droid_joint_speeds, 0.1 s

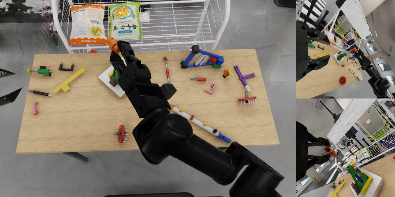R joints 154 -168 -126 -112 -156 -51 -2, 582 95 259, 89 42 -17, -39 55 -74, 27. L joints 10 67 3 -78 35 -28 -60, 475 400 242, 55 -74 -38, -81 -37 -46, 44. Camera 157 10 846, 38 -2 -92, -3 -100 0

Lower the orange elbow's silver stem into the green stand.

[-0.06, 0.05, 0.13, 0.04, -0.39, -0.09, 0.41, 1.00, 0.00, 0.00, 0.00, 0.00, 0.00, 0.00, 0.00, 0.53]
